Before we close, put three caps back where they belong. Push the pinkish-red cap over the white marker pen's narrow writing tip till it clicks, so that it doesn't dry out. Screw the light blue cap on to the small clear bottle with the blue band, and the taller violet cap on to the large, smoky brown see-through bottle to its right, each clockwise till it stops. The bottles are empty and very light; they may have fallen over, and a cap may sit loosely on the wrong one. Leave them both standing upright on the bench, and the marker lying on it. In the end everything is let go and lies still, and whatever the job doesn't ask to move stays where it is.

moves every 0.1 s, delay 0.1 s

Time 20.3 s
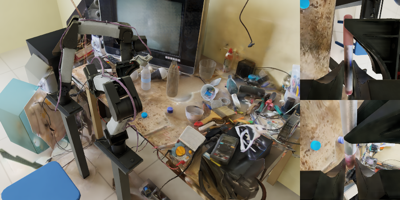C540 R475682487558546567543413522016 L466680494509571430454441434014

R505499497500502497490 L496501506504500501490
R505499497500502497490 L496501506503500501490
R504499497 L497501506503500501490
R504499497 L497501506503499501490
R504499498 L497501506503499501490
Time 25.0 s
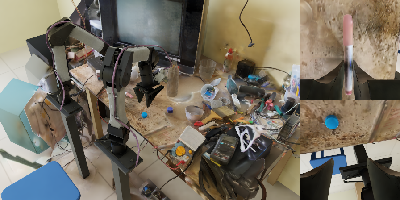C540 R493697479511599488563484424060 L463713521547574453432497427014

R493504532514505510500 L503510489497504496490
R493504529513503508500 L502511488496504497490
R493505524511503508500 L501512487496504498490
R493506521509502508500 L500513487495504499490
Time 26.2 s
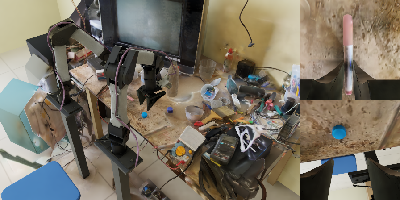C540 R494703482505600491558490419060 L464719522550574455431502427014

R493499520509500506500 L499505487494503500490
R493497516508500506500 L500502491496502499490
R494496513506500505500 L501500494497502499490
R496496510505500504500 L501499496
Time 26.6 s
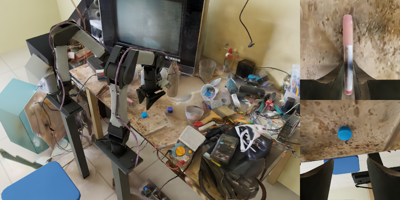C540 R493704484502600495558495419060 L464720520549573451430499429014

R498497509504500502500 L500500498
R500497506
R501497503
R501498502
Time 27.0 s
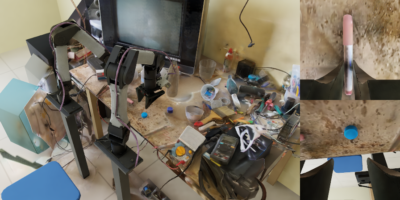C540 R492703487498600499558500418060 L464720519549572450429499430014

R502499501
hold
hold
hold
L500500500500499500532
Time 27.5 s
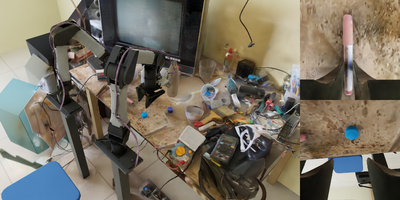C540 R492703487499600500558501418060 L464720519549572450429499430014

L501500500500499500532
L490485511500499500525
L481470521
L487458530503494494540
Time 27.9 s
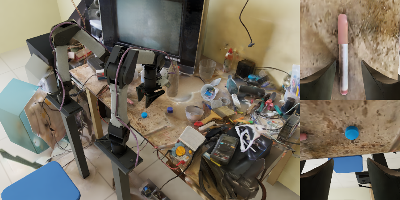C540 R492703487499600500558501418060 L460720518544572447429492430045

L503450538508489486540
L513457531508484484525
L514468524506479486500
L511480515502475489500
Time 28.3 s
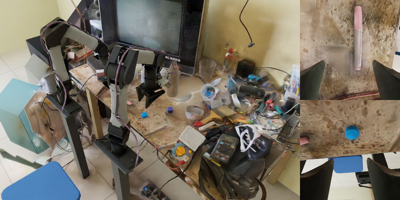C540 R492703487499600500558501418060 L460708526557569455436503423086

L502490509498473493500
L501495508497471494500
L502496507497470495500
L502498505497470495500
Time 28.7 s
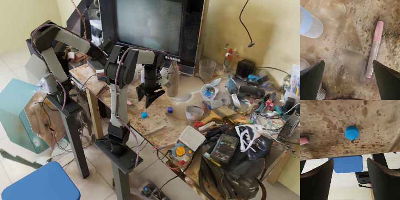C540 R492703487499600500558501418060 L464704529575560471456513411087

L502499506498469494500
L501501508498468494500
L500502511498467493500
L499503514498467492500
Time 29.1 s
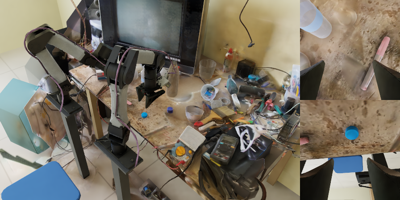C540 R492703487499600500558501418060 L467704528585552489478515404087

L497504516498466491500
L496504518497466490500
L494505520497466489500
L493507522497466490500
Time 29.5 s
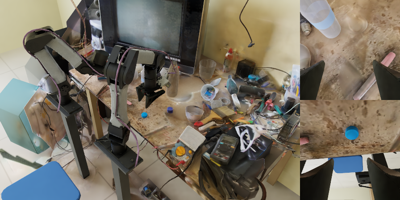C540 R492703487499600500558501418060 L470704528591540510504515401087

L493508523497466491500
L496505524499465490500
L498502524499465490500
L501502521500464490500
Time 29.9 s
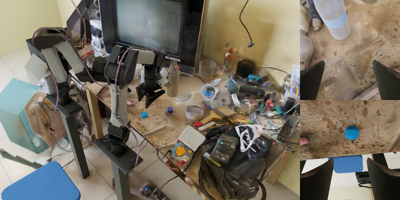C540 R492703487499600500558501418060 L472706530590530530528511405087

L505498520501464488500
L512496515503464486500
L516493512503464484500
L512498507503465485500
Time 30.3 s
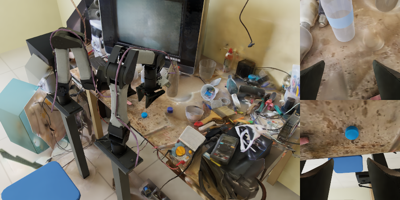C540 R492703487499600500558501418060 L477710529583523552551509415087

L506499507502468486500
L501499507502471487500
L497496509501476489500
L497495513501481491500
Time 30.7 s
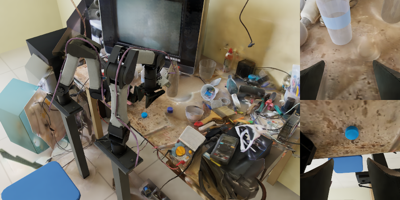C540 R492703487499600500558501418060 L483713527571514569569505428087

L499494516501484492500
L501495516500487493500
L501495515500489494500
L502495514500490494500
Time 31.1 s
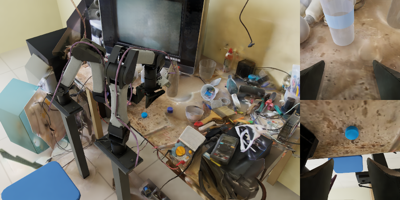C540 R492703487499600500558501418060 L484714528566510575575503434087

L502495515500490494500
L502496516500489494500
L499494515500490495500
L497493514500491495500
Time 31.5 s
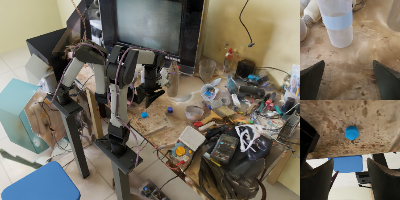C540 R492703487499600500558501418060 L486715528564509576576502435087

L495492513500492496500
L495493513500492496500
L495493513500492496500
L495493513500492496500
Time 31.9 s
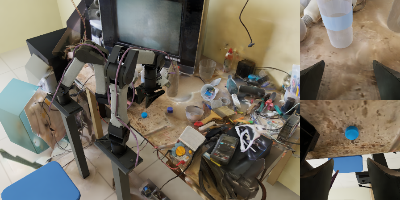C540 R492703487499600500558501418060 L487715529564508577577501436087

L496494510500493497500
L498496506500495498500
L499497503500498498500
L500498501
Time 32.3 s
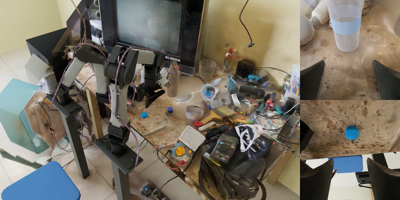C540 R492703487499600500558501418060 L485714532559507580581499441087

hold
hold
hold
R501514499 L508502512
R502525499 L514504522
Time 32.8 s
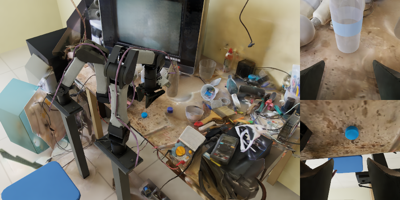C540 R492703488499600500558501418060 L486713532558506581581498442087

R500532494 L518505527
R496533487495500502500 L519505520500503502500
R496526487496500502500 L517503512501505502500
R496522489496499502500 L515503508501505502500
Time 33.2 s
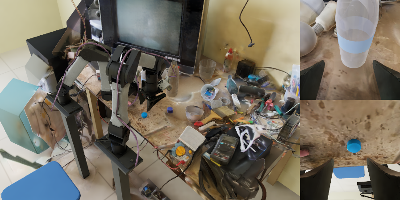C540 R494711489500600503557502418060 L489714542555506584584496445087

R496520489496499502500 L513505507501505503500
R495519490497499502500 L512504506501505502500
R494517489497499502500 L511503505501504502500
R494515489497499501500 L510504504501504503500
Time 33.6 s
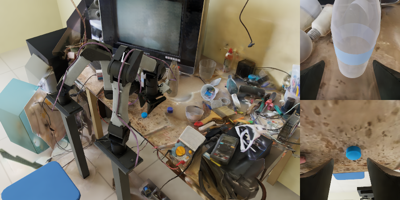C540 R494715489500600502557502418060 L492714545556506583583496445087

R495515489496500501500 L511503503501504502500
R494516489496500502500 L510503504501504503500
R494515490496500502500 L508504503501504503500
R494511489497499502500 L506504501501504503500
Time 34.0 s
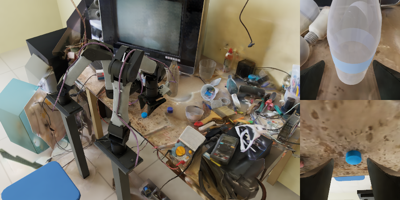C540 R494718489500600502557502418060 L494714547556505583583496444087

R494508490497499501500 L505504499500503503500
R495507490 L505503498500503503500
R495506490 L505502497500503502500
R495506490 L505500497501503501500
